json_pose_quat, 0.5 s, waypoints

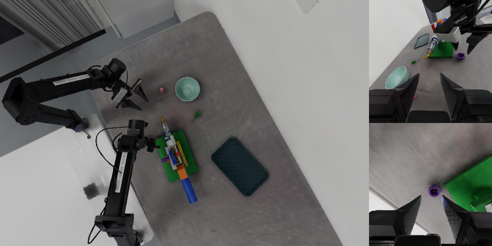R 244 75 57, -1 3 -100, 74 -68 -2, 49. L 327 226 113, 40 -82 -42, -89 -24 -39, 49. Camera 413 -17 936, 5 10 -99, 88 -47 0
{"right": {"position": [0.244, 0.075, 0.057], "rotation": [0.015, -0.915, -0.402, -0.003], "gripper": 0.049}, "left": {"position": [0.327, 0.226, 0.113], "rotation": [0.179, 0.600, -0.591, 0.509], "gripper": 0.049}}

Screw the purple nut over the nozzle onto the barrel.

{"right": {"position": [0.251, 0.070, 0.015], "rotation": [0.014, -0.915, -0.402, -0.004], "gripper": 0.050}, "left": {"rotation": [0.178, 0.600, -0.591, 0.509]}}
